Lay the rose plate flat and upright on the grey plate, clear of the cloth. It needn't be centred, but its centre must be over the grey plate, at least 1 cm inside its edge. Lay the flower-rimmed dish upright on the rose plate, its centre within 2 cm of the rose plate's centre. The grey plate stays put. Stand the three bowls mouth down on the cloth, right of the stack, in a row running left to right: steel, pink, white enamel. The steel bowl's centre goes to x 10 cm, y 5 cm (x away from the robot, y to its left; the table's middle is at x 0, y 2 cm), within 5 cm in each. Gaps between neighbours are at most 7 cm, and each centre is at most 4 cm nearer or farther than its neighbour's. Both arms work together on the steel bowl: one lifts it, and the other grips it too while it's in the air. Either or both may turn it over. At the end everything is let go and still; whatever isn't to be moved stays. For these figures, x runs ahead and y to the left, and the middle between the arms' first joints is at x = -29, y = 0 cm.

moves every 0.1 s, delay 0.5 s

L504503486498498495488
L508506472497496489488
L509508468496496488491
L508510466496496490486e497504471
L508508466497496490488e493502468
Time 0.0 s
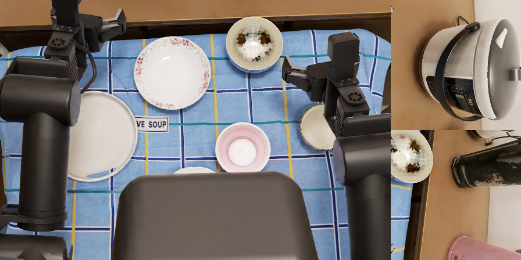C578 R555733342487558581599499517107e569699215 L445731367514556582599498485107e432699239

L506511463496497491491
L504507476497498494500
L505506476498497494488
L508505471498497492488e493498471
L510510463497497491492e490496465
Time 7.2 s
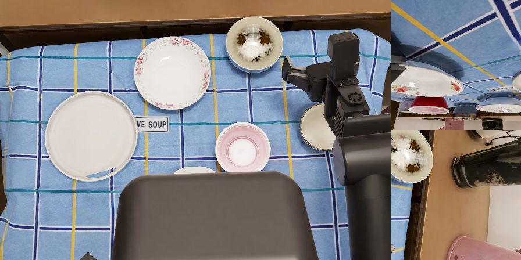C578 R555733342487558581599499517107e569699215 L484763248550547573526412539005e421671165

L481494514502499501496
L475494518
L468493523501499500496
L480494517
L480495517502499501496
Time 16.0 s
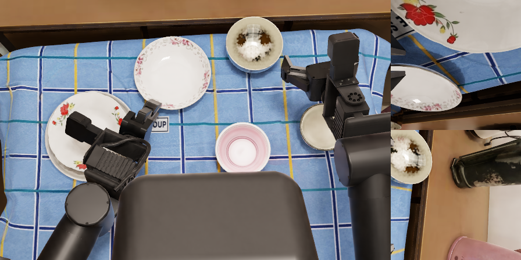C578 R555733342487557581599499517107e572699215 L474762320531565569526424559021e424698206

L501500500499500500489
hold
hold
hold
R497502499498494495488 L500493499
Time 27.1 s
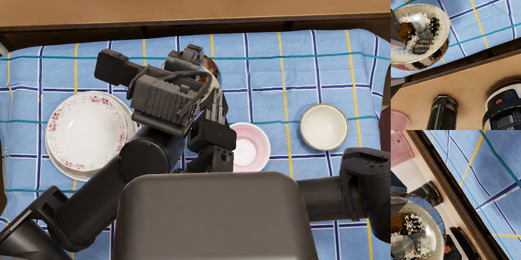C578 R506736319508531595416452523008e572689260 L495713327520581555527442577039e433699239

L504508506e495495512
L503506505e492494514
L500504506
L501504505
L502506504
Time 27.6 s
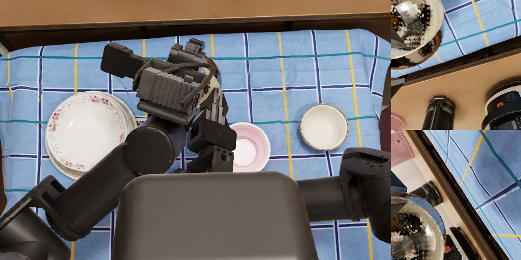C578 R506736319508531595416452523008e572689260 L496719333519581555526442577039e432697244

L503505504e496496510
L502502502500500500461e495496509
L499499503501500501461
L500499501501500501474
L501499501501500500484
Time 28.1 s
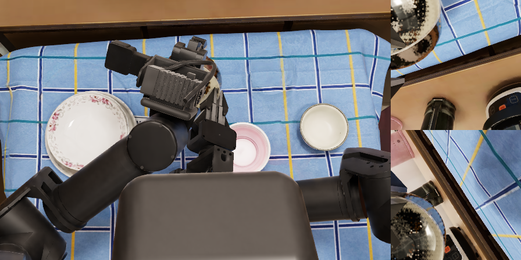C578 R506736319508531595416452523008e572689260 L497722335519581555526442577039e430696247

L500500501500500500484
L500500501500500500484
hold
hold
hold
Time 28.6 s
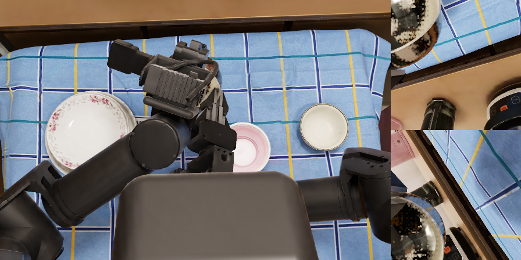C578 R506736319508531595416452524008e572689260 L498723336519581555527442577017e430695250

hold
R500500500501500499519
R500500500501500499519
R500501500500500500514
R501502500
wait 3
R500496489
R499493479
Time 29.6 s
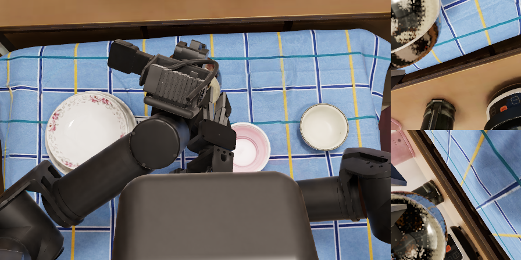C578 R506735319508530595415452523024e572689260 L498724336519582555527442577017e430695250

R500493474497499501500
R502493473494499501500e518507477 Le494496507
R506493478490499502508e526504477 L498499498507500497490e486499495
R513497480485501504508 L495498496515501496490
R515497485485500505505 L492505489515500495490
R515499487484499505500 L492508487515500495490
R516502487485499504500e528491490 L491507488515500495490
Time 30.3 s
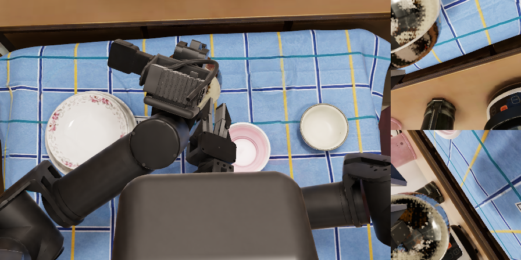C578 R505733311507532594415452523024e575689258 L498724336519582555526442577017e429695249

R516503487485499504500e528491487 L491508487514500495490
R519508485484500504500 L490509488514500494490
R519508487485499505500 L490510488514500494490
R520509489485499505500 L488511488515500495490
R520509489485499504500 L488513489515499496490
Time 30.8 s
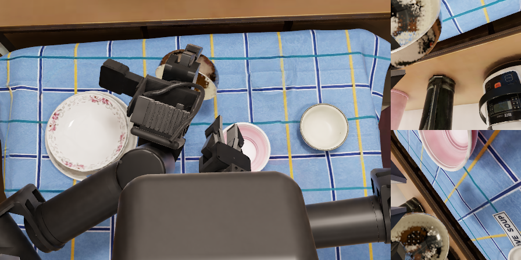C578 R511732302503557582419454535031e588687253 L495721336526560575520420557017e421696240

R519510489485499503500 L488515489514499496490
R519510491485499504500 L489515490514500495490
R519509493486500504500 L488516491515499495490
R519509493486500504500 L488517491515499495490e508503486
R511504497492500502500 L493514494507499498490
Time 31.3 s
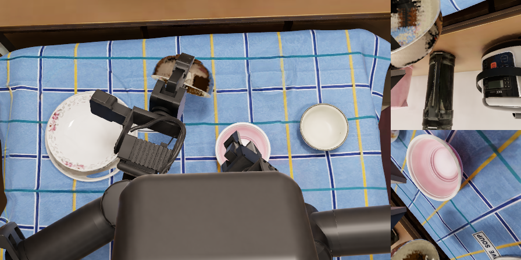C578 R520738294496578562422459547031e601680249 L492721332532530590510405528017e414696226

R511502500493500501500 L492515495506499498490
R509505495489499503500 L493510495511500496490
R511503500492500502500 L493514496508499497490
R507501501495500502500 L496513498505499499490
R505501500496500502500 L498511499503499499490
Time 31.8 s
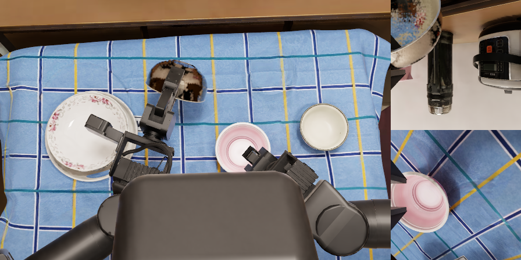C578 R528745287488592538424467556031e612670247 L487726327534501594500400501017e415696219

R506501500496500501500 L497509500
R505501500496500501500 L498508501502499499490
R505500501496500501500 L497508501503500499490
R505501501496500501500 L498508501502500500490
R504500503 L497506501
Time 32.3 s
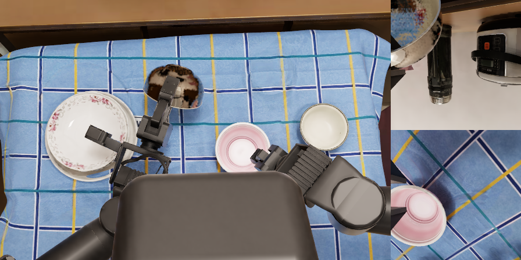C578 R531747284484596524425472560031e616665247 L485731325534486593495401487017e419698218

R503500503 L498503501
R502499502
R501499501
R501499501
hold
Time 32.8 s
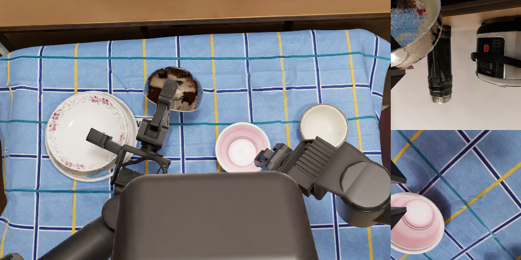C578 R533748283481597516425476562031e617662247 L485735325534482592494402483017e421698219

hold
hold
hold
hold
R499508502 L500506500
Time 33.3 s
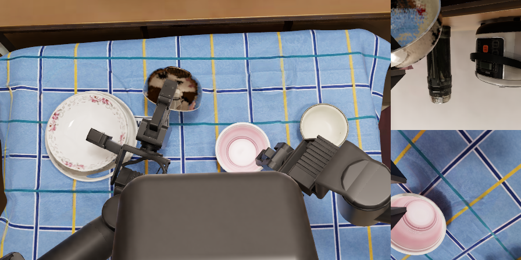C578 R534748283481597516425476562031e617662247 L484735325533482592494402483017e421699220

R498515503 L501513500501499499490
R498518501 L502514500
R497518499 L502511501
R497516499 L500507500498500501514
R497514499 L500505498496500502500
R498512499 L498506492491501503510
R498510499 L497510487486501504500
R498509498 L496510486485500505512
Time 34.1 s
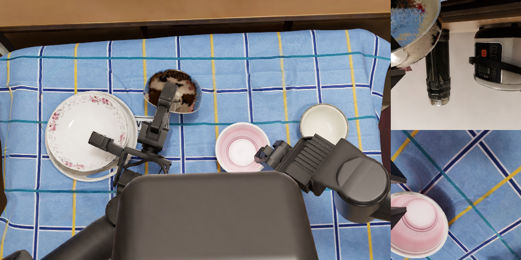C578 R533752285481597517425475562031e616664248 L484740325532481593493402482017e424699221

R498508498 L497510486485500505512
R498507498 L498510488484500505520
R499506498 L498510489484501505514
R499505498 L499509491485501504520
R499505498 L498510493485500505514
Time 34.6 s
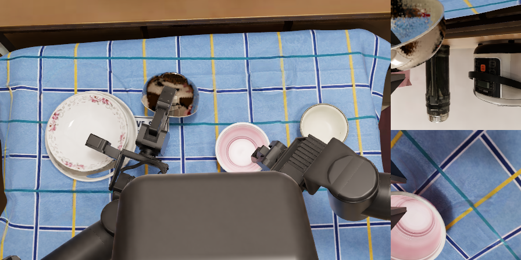C578 R532758286481597517425475562031e614667249 L483744323533497594499400497030e420698218

R498504498 L499511495485500505520
R499503497 L500512497485500505514
R499502497499500500469 L500512500485500505520
R500502497499500500469 L501512502485501505514
R500501497499499500481 L500511500489501504511
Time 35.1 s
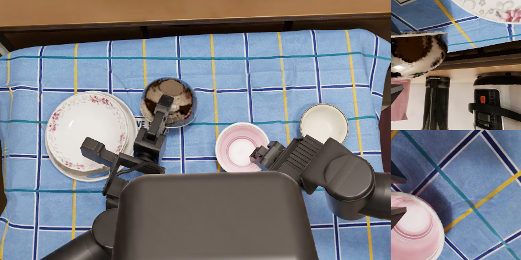C578 R532760287481597517425475562031e613668249 L481750318532528591509404527058e413695215

R500501498 L499511498492500503505e504502501
L497509488495500501500e501500491
L494505482
L493503477
L493500479
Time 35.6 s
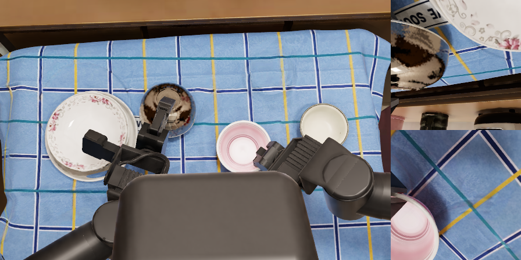C578 R531761286481597516425475562006e612668249 L481758317528555579518417552086e412695218

L494499482
L496500489
L497498491
L497496492
L497497491
